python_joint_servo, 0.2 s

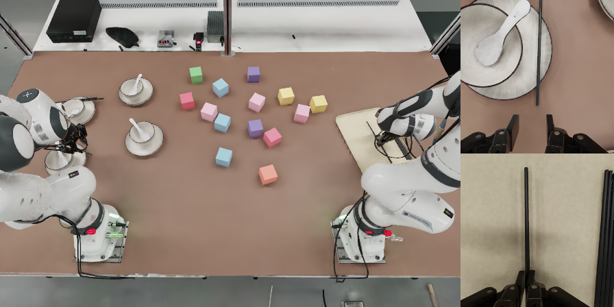R joints -41 14 10 -151 -8 165 -37, 372 -725 21, 0 1 -100, 26 -97 -1, 5. L joints 32 -22 -16 -171 -11 152 -42, 299 633 113, 1 1 -100, 93 -37 1, 34. Camera -242 -7 1119, 45 0 -89, 0 -100 0
right.servo_j([-0.713, 0.243, 0.183, -2.640, -0.142, 2.878, -0.647])
right.gripper.move(0.005)
left.servo_j([0.554, -0.379, -0.285, -2.986, -0.194, 2.655, -0.740])
left.gripper.move(0.034)

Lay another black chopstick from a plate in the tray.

right.servo_j([-0.708, 0.239, 0.182, -2.641, -0.145, 2.878, -0.642])
right.gripper.move(0.000)
left.servo_j([0.564, -0.343, -0.286, -2.960, -0.187, 2.655, -0.722])
